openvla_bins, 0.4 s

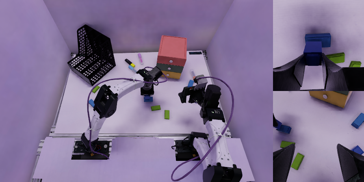R 290 7 882, -32 -52 79, 95 -20 25, 82. L 71 23 1010, 6 20 98, 100 -3 -6, 31. Camera 952, -2 -52 -86

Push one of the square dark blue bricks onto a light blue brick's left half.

128 128 128 128 128 128 255 128 127 128 128 128 127 52
